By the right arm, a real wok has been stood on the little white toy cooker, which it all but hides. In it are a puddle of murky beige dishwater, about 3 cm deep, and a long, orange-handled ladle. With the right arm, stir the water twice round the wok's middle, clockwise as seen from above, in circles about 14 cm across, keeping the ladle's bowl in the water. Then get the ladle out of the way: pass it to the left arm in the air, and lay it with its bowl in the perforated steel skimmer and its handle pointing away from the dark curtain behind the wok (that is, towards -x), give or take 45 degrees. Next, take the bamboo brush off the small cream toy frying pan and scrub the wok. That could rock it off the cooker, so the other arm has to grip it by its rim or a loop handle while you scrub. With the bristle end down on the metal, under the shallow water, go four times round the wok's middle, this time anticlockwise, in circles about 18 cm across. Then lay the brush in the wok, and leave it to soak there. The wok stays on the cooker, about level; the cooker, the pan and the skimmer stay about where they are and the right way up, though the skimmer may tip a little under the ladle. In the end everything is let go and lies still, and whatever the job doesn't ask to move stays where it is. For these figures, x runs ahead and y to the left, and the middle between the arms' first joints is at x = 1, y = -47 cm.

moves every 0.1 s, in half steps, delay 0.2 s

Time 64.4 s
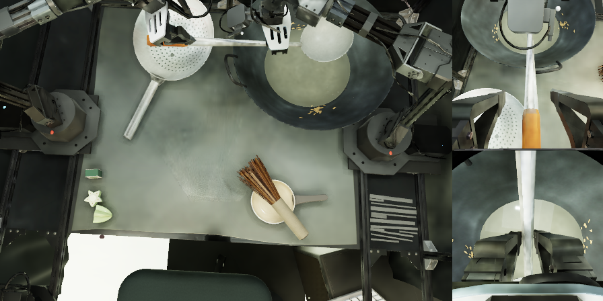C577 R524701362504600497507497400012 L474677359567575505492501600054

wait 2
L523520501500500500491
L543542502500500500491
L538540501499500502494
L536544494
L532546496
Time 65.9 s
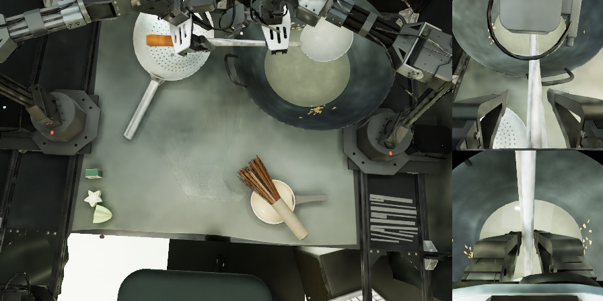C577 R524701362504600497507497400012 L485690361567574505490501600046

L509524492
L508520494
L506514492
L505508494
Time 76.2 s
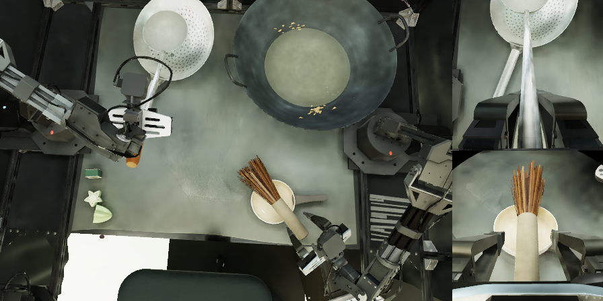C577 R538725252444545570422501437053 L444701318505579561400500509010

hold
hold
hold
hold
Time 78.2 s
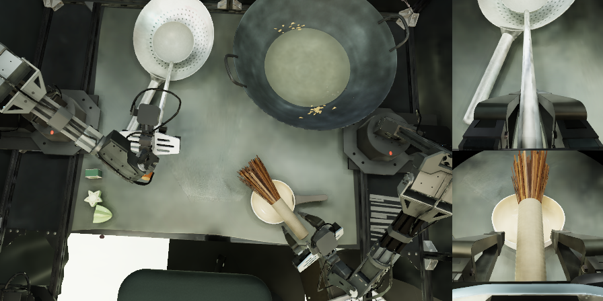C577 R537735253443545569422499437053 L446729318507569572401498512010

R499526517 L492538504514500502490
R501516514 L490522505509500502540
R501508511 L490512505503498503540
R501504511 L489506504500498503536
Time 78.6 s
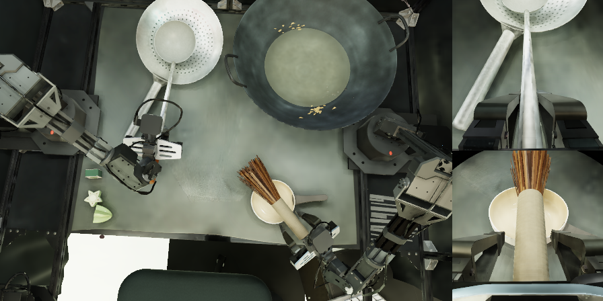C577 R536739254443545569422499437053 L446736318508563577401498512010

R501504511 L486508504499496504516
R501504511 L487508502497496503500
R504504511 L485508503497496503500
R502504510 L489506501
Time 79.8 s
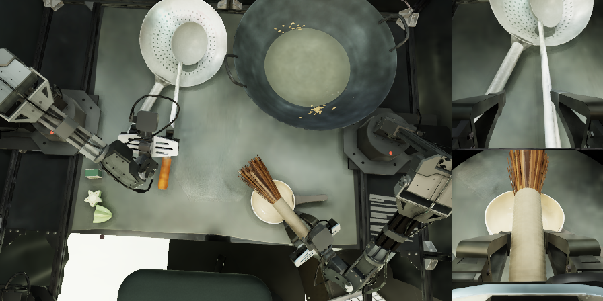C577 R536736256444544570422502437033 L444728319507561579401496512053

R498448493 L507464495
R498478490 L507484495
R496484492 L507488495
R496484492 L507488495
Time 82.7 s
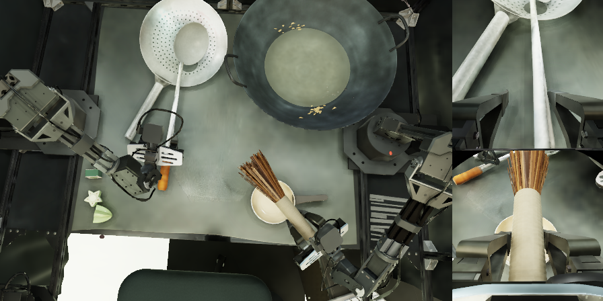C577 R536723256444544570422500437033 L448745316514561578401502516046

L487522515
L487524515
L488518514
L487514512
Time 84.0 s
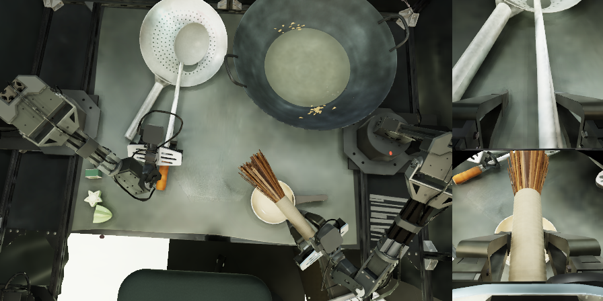C577 R536723255444544570422500437033 L446750318513560579401500516046

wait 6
L500498500
L500498500500500500465
L500498500500502500465
L500498500500500500478
L500498497500502500495
hold
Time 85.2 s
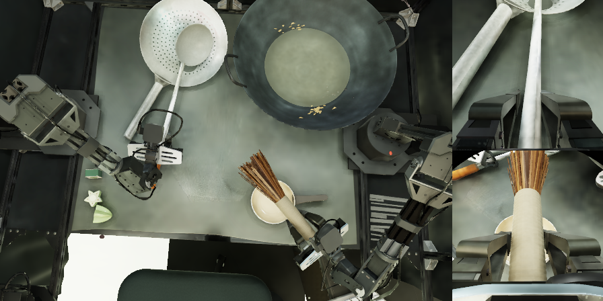C577 R536723255444544570422500437033 L446750318512560579401500515015

hold
L501498496
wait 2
L497488497494502500500
L497478497489502501500
L495460496482504500500
L493448499476504503500
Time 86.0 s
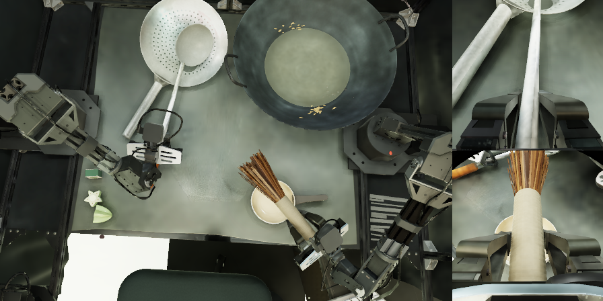C577 R536723255444544570422500437033 L446749318512560579401499516013

L487446502473504504500
L486444504472504502500
L482448506472504502500
L479450506471502504500
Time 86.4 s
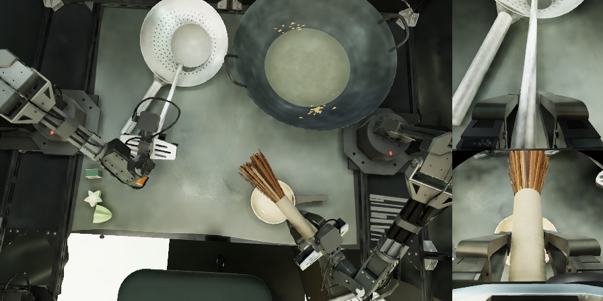C577 R536723255444544570422500437033 L443740318513571569402498520012

L475452508472502502500
L472454508472502502500
L475464508477502502500
L479472509483502501500
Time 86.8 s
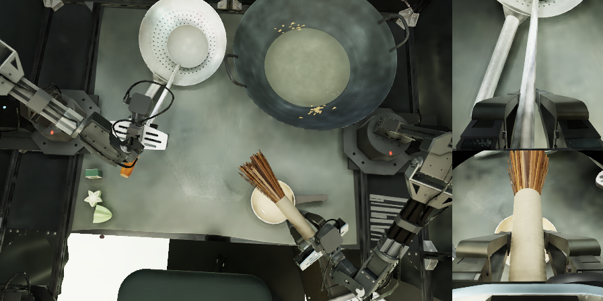C577 R536723255444544570422500437033 L438732318512583555403499524013

L490484505492500501500
L500492503
L504498501
L504498501
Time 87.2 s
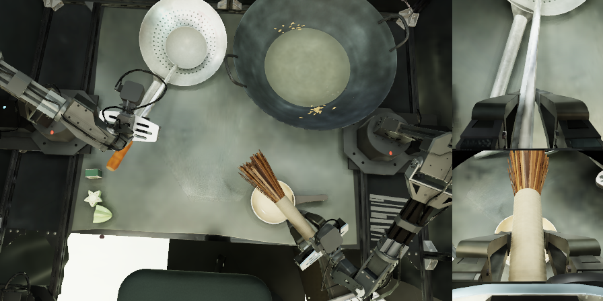C577 R536723255444544570422500437033 L435727319512588547403500525013

L507498501
L507498501
L506498502
L506498502
L506498502
L507498501
L504500501
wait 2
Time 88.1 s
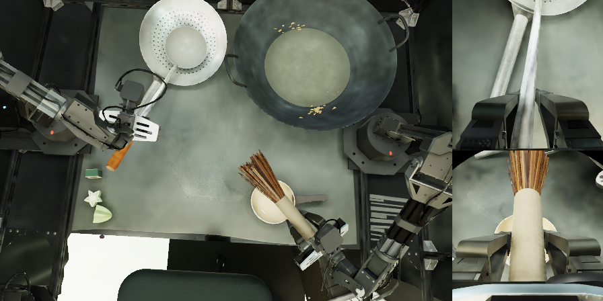C577 R536723255444544570422500437033 L435727319512588546403500525013

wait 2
L503500500498514499487
L504500498498528499487
L500500500500522500488
L494500500500512500490
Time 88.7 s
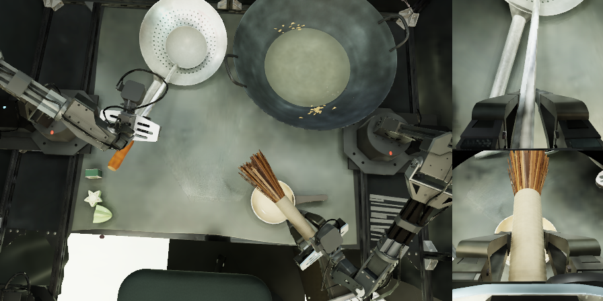C577 R536723255444544570422500437033 L436727319514588546404500529013

L493502499
L493502499
L494500500514504496490
L494498500526504491490
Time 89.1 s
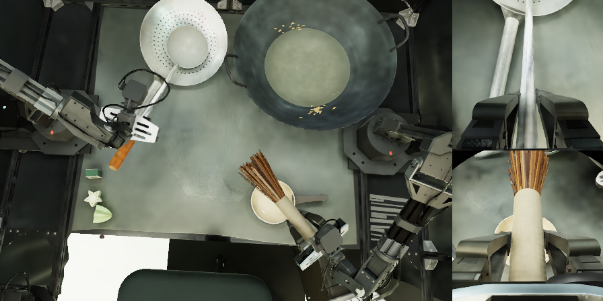C577 R536723255444544570422500437033 L436727320517588545406500534012

L494498500536504489490
L494500500539504488490
L492490504525500489490
L490480505509498489490
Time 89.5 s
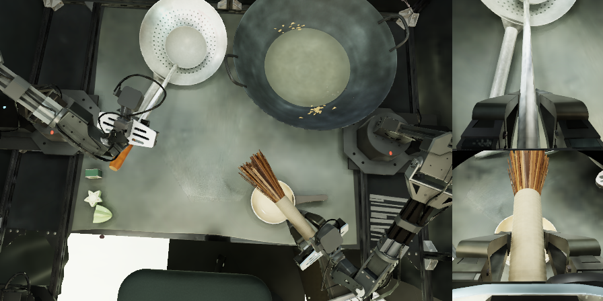C577 R536723255444544570422500437033 L436726320523579557406502535012

L482468509499494486490
L478460510493494481490
L466464513491494479490
L460468516493494478490
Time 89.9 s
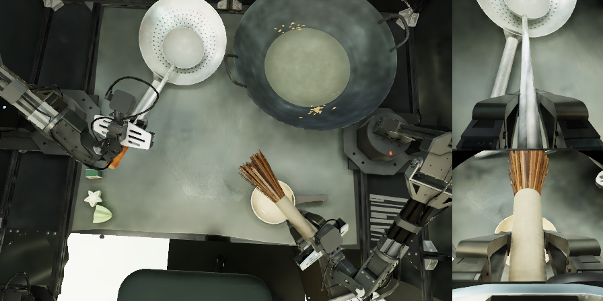C577 R536723255444544570422500437033 L435722320528574561406508534012

L448486521495494478490
L445500524496496480490
L460506519500500487490
L474518515502502491490
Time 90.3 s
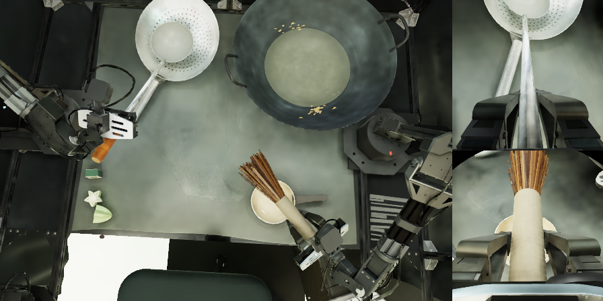C577 R536723255444544570422500437033 L428718322535574558406523527012

L482526511502502494490
L487530510501502493490
L488526508502502494490
L488522508
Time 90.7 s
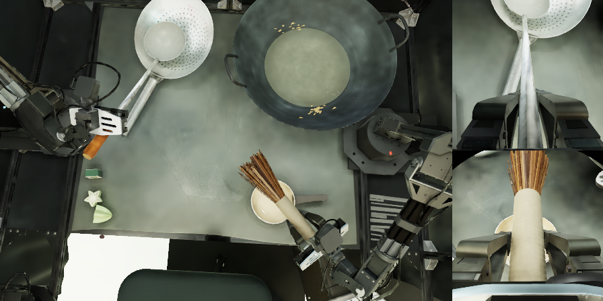C577 R536723255444544570422500437033 L423721325539573557408529525012

L493520505503502500490
L495522503
L495522503503500500490
L493524502
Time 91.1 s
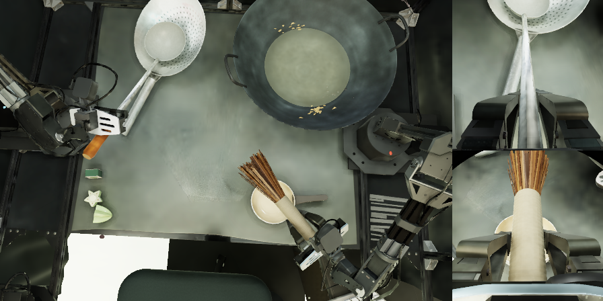C577 R536723255444544570422500437033 L423723325541572556409532525012

L493522502
L493516502
L493510505
L493508505
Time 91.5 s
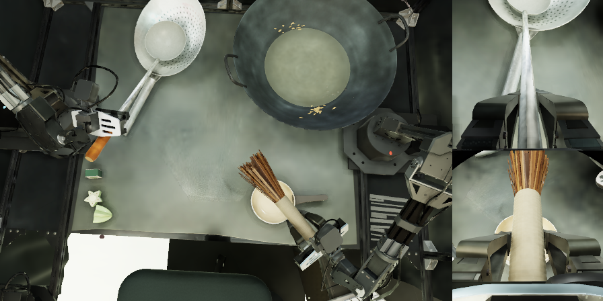C577 R536723255444544570422500437033 L423726325542571556409534525012

L492508504
L495506503
L495504503
L496502502
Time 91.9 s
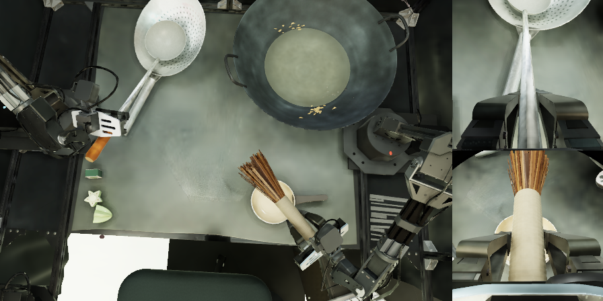C577 R536723255444544570422500437033 L423727325542571556409533526012

L496502502
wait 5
L499508502496502499490
L497512500492504501490
L494520500487506502490
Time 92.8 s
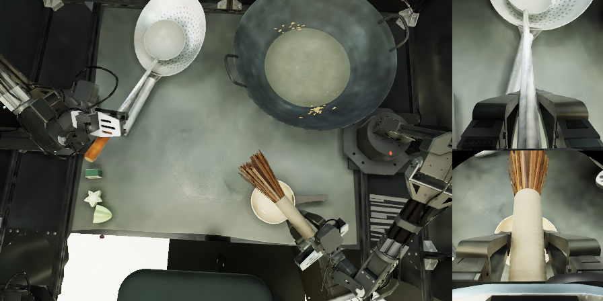C577 R536723255444544570422500437033 L422728326541571557409532526012

L494526500486506504490
L493528499485508503490
L492530501485508503490
L494528500492508501514
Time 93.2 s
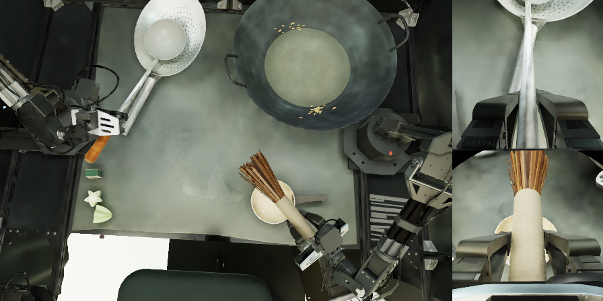C577 R536723255444544570422500437033 L421731326542575551409533526012

L499528502500504500500
L503526500505504497500
L504526498508504496490
L504524495507506498488
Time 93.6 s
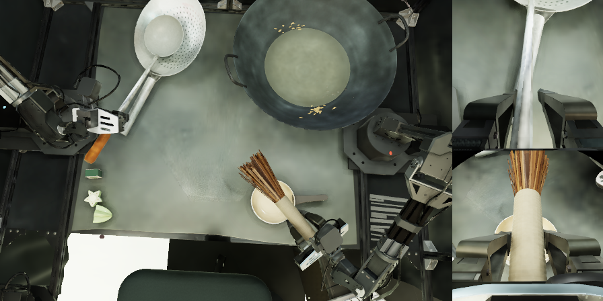C577 R536723255444544570422500437033 L419736326542577547409534526024

L503520497507506498492
L503512497504506498527
L503506497503506500529
L503502497502504501518
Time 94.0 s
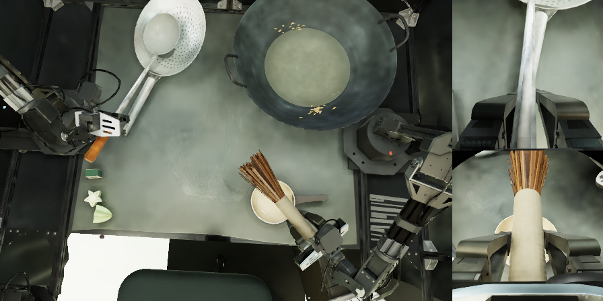C577 R536723255444544570422500437033 L419740327544575550410534527018

L504500495
L504500495
L503500497
L504500495
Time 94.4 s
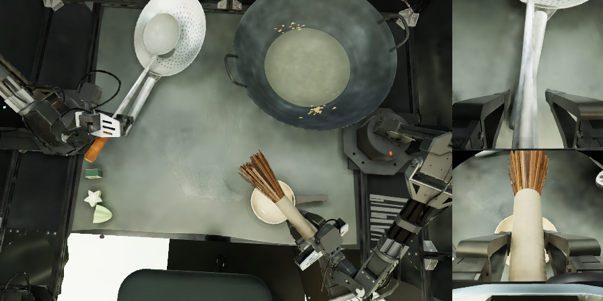C577 R536723255444544570422500437033 L419740327544574551410534528041

L501482496
L500464497
L502434501
L505416497
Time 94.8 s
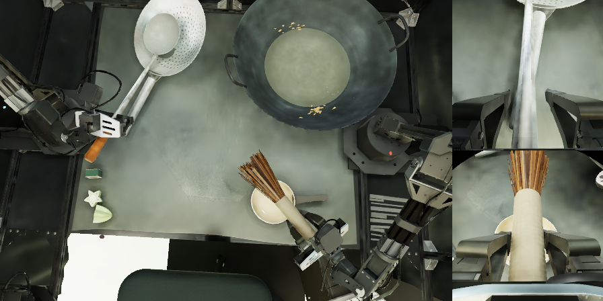C577 R536723255444544570422500437033 L419740327544574550410533530041

L514404499
L520402498
L516434500
L508466499
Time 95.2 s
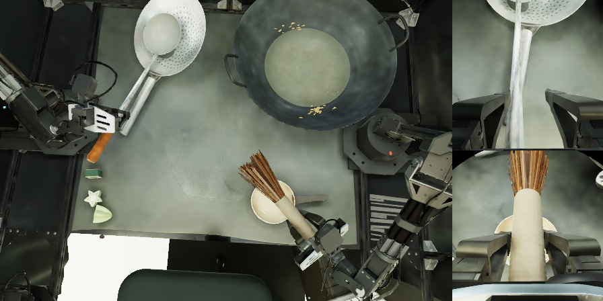C577 R536723255444544570422500437033 L421725327545574550411533532041

L504488498
L504494498
L504494498
L504494498
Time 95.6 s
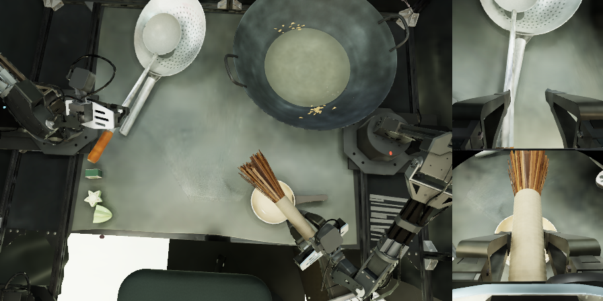C577 R536723255444544570422500437033 L422720327545574550411533531041

L504496498
hold
hold
hold
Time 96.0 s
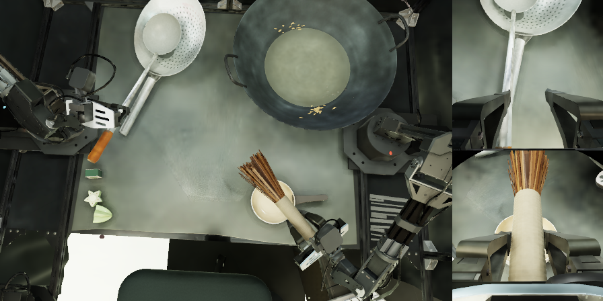C577 R536723255444544570422500437033 L422719327545574550411534530041

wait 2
R504478511495502496490 L523484501495496496500
R507452522490504494490 L547470500491490492500
R509432529484504494490 L567460502488486490500
R510430537482506493490 L575460501486484488500
R509430542484506491490 L578460501488484487500
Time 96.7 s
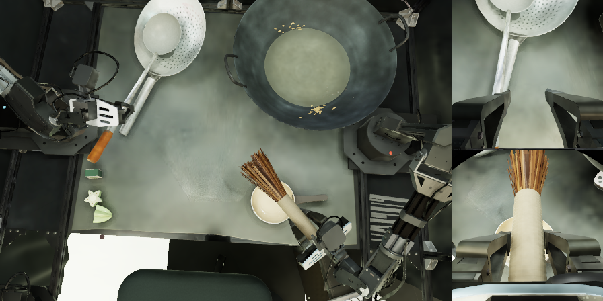C577 R537717256445548568422499437033 L427716326545575549411537525041

R508450531490504494490 L558470499491490489500
R508454533490506494490 L559474498491490489500
R510450537488506492490 L569470496491488489500
R511440543484506491490 L579468496486486488500
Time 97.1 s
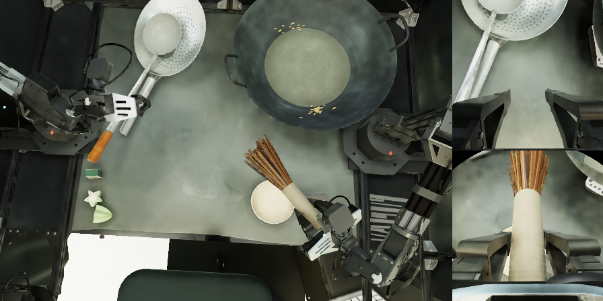C577 R538706262449556565420496440033 L439710327545576547411544514041

R507456535488504495490 L559476498489490491500
R509458536487504494490 L559478498489488491500
R509454539487504491490 L569478493488488490500
R508446546484506491490 L580476495485486487500
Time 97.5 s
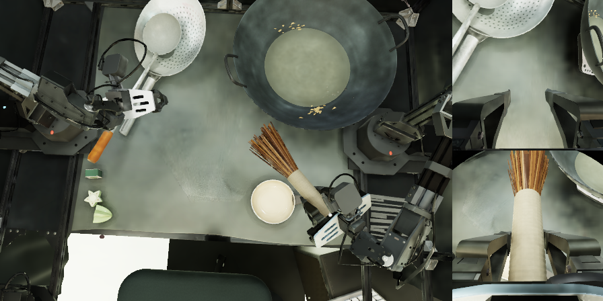C577 R540697267452563561419494442033 L450706326546576546413549506041

R504458535488506495490 L561480496489488488500
R504458535485504496490 L561480496489488488500
R507458538484504494490 L570478491488488487500
R505448549481506494490 L580476495485486487500
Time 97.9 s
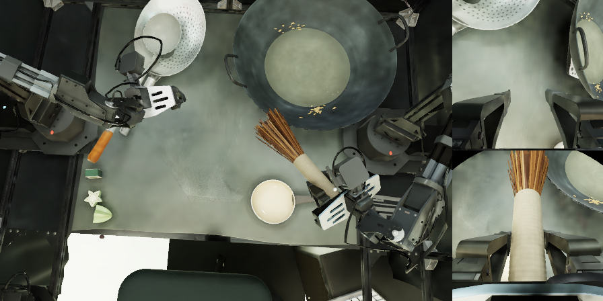C577 R542688275457570557417493445033 L461704326546577545415553496041

R503462537487504494490 L562480495488488490500
R503468539487504494490 L562482498489488488500
R505468544484504491490 L572482496486486486500
R506460558481506492490 L584482497485484484500
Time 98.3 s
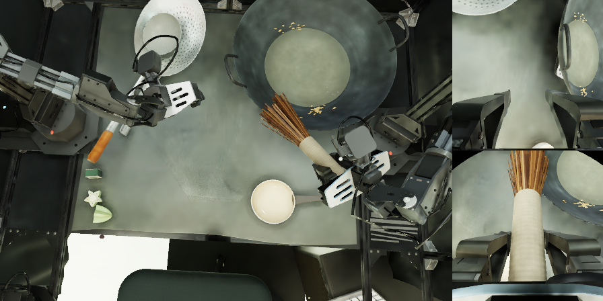C577 R544680284461577551415492447033 L474702325547577543419557485041

R502472541485504496490 L561484499489488488500
R502478544485504496490 L562488501488488487500
R502480547485502493490 L571492503486484486500
R502476562482506493490 L583494505483482483500
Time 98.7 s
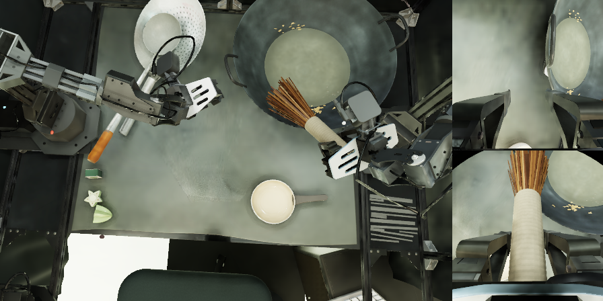C577 R546674293466583544414490451033 L486701325548577542424560475041

R500484547488506495490 L561490502486488486500
R497490547487504497490 L555502510486488486500
R497494553484500494490 L558514515485486484500
R498494567482504493490 L566524522483482483500
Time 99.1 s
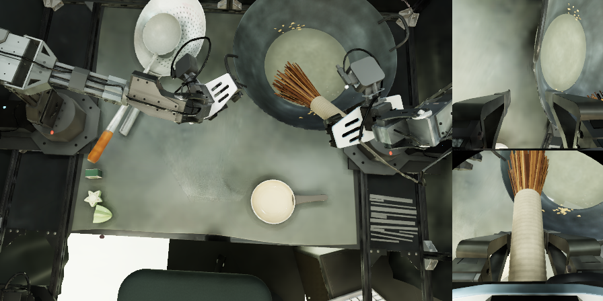C577 R549670304470588537412490454033 L498703326548578540430562464041

R495496549488506495490 L550512516489488485500
R493500549485504496490 L526494504495494490500
R493502554482502493490 L510480498498498493500
R493502576478506492490 L504476495498500493500
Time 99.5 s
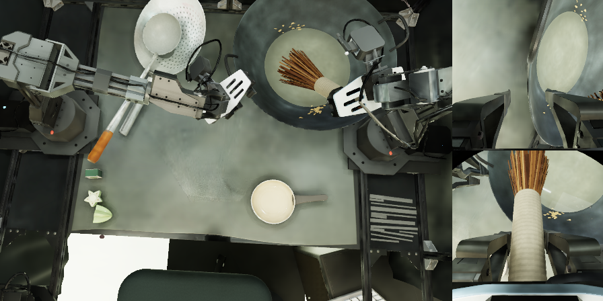C577 R551669315474592530411489457033 L507710330549578539438563454041

R491502550484506497490 L502476494498500493500
R489506551481506494490 L501476496498500493500
R487510555475504492490 L501476496500500494500
R490512573474510491490 L500478497
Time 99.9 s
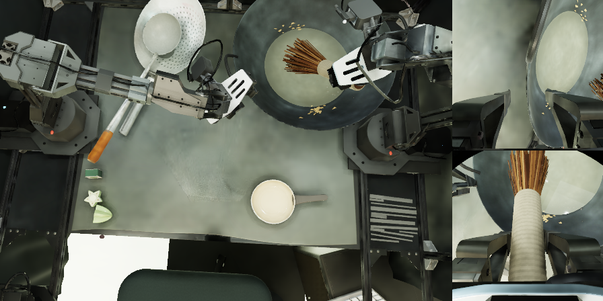C577 R553669326479595522409489460033 L508710330549578539438563453041

R492518577471512488490 L500478494
R491522576466508487490 L500482497
R488520558471506491490 L501488496
R488522558469508490490 L500494497
